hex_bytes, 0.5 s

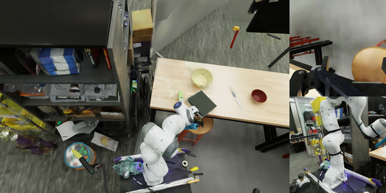R 456 1465 461, 61 76 -23, -74 65 19, 87. Camera 1564, 1 89 45, 100 -1 0

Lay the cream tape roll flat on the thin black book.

AED7FE8B161C96F948001
